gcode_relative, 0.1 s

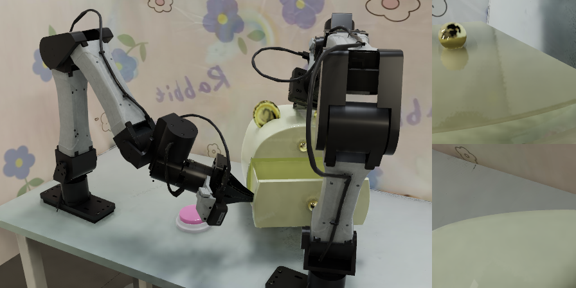R 277 -130 265, 47 62 -62, 58 -75 -31, 0. L 53 -135 138, 47 -81 -36, -19 30 -93, 0. Camera -587 -455 549, 78 49 -39, 53 -85 0

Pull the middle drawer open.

T1 G91 G1 X0.0 Y0.0 Z0.0 A0.0 B0.0 C-0.3 S0.0
T2 G91 G1 X-0.8 Y-0.2 Z0.0 A0.0 B0.0 C0.0 S0.1
